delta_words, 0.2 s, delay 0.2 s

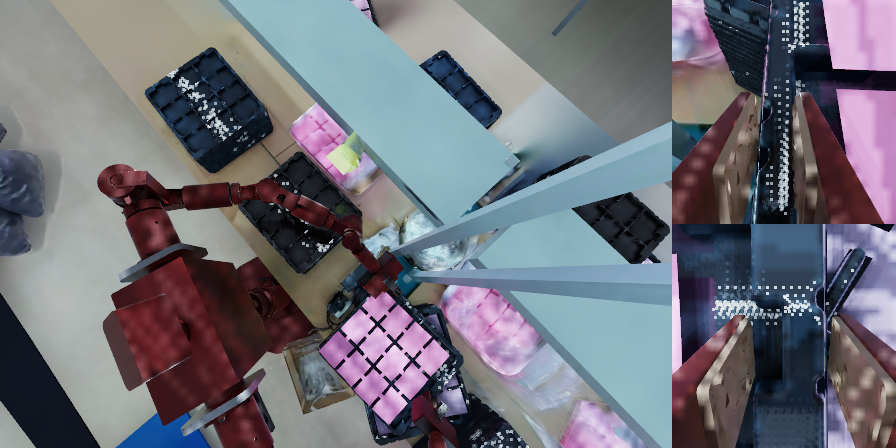R 311 999 -401, 22 92 33, 71 8 -70, 26. L 208 990 -57, 58 59 -56, -70 1 -71, 12. Camera 1152, 0 98 18, 100 0 0

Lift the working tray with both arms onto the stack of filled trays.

R right 2 down 10 tipaway 0 close 26 L right 1 down 11 near 1 tipaway 0 close 12
